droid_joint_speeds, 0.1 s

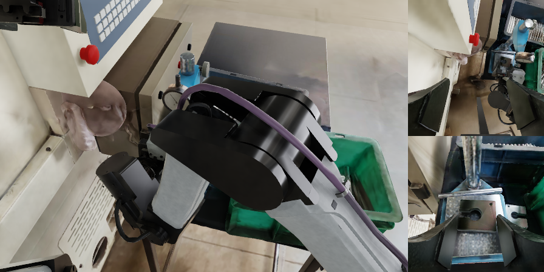R joints 63 141 64 45 71 30, 344 111 84, 96 -19 -18, -20 -98 1, 57. L joints 17 59 74 -52 14 9, 275 257 427, 82 -1 -58, 1 -100 2, 87. Camera -78 37 617, 68 3 -73, 8 -100 3

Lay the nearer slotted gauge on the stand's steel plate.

[0.00, -0.01, -0.01, 0.01, -0.01, -0.01, 0.73, 0.00, 0.00, 0.00, 0.00, 0.00, 0.00, 0.00]
